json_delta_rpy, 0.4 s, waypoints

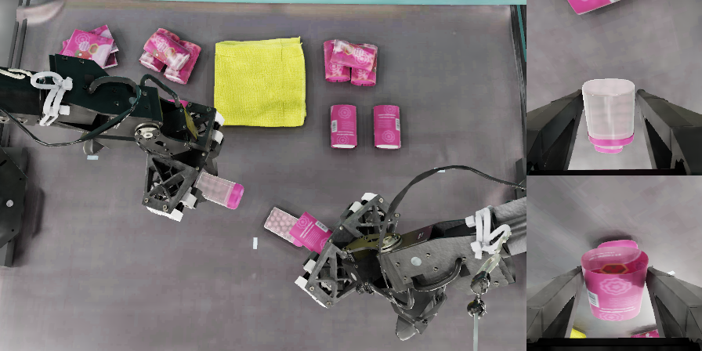R -53 -79 68, 24 26 -93, -79 62 -3, 41. L 28 95 69, -9 -21 -97, 94 -34 -2, 34. Camera -169 6 806, 28 1 -96, 2 -100 0

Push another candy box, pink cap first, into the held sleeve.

{"right": {"position": {"x": 34.4, "y": 35.3, "z": 5.4}, "rotation": {"roll": 1.6, "pitch": 0.9, "yaw": 18.5}, "grip": 0.48}, "left": {"position": {"x": -6.7, "y": -24.6, "z": 5.5}, "rotation": {"roll": -0.9, "pitch": -0.2, "yaw": 0.4}, "grip": 0.36}}
